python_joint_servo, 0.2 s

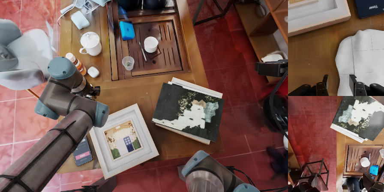R joints 44 -128 110 -96 -70 -41, 373 -366 439, 51 -2 -86, 1 100 -2, 88. L joints 65 -77 122 -134 -90 -25, 482 226 50, 0 0 -100, 0 100 0, 43. Camera 201 0 851, 30 -4 -95, -13 -99 0
right.servo_j([0.766, -2.230, 1.922, -1.668, -1.213, -0.718])
right.gripper.move(0.088)
left.servo_j([1.135, -1.352, 2.128, -2.346, -1.574, -0.432])
left.gripper.move(0.043)

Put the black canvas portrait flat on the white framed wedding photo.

left.servo_j([1.155, -1.446, 2.077, -2.203, -1.574, -0.413])
left.gripper.move(0.044)
